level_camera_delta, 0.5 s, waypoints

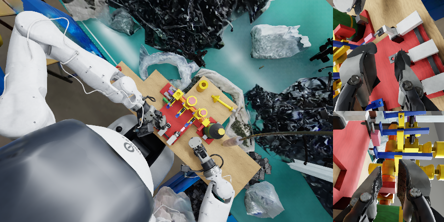R 123 834 -65, -52 12 85, -3 -99 12, 18. L -19 807 -1, 63 51 -58, -76 56 -32, 20. Camera 985, 0 100 8, 100 0 0

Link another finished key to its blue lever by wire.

R502495496500500500499 L433534597547530537500
